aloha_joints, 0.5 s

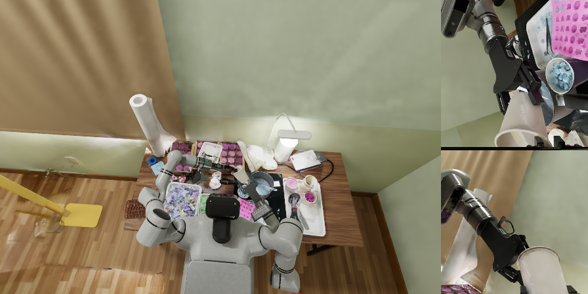R joints -36 125 -104 -89 -51 -57 29, 322 -99 247, 82 57 10, 51 -79 33, 54. L joints -38 -107 88 73 91 77 -12, 364 -45 252, 6 -90 -43, 20 44 -88, 18. Camera -171 5 1347, 53 2 -85, 6 -100 1
[-0.669, -1.876, 1.530, 1.277, 1.580, 1.350, -0.214, 0.27, -0.625, 2.187, -1.812, -1.560, -0.890, -0.988, 0.501, 0.82]

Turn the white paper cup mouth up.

[-0.669, -1.876, 1.530, 1.282, 1.580, 1.349, -0.218, 0.00, -0.625, 2.186, -1.812, -1.561, -0.890, -0.989, 0.501, 0.73]
